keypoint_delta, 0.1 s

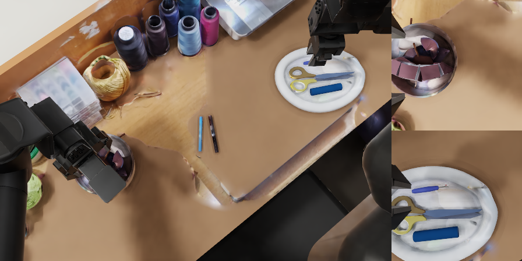R 276 896 425, 0 100 -1, 6 -1 -100, 23. L -214 832 170, 0 100 0, -72 0 -70, 69. Camera 965, 0 96 26, 100 0 0

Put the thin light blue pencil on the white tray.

R471500485506500505492500497 L500500500497500497503500503
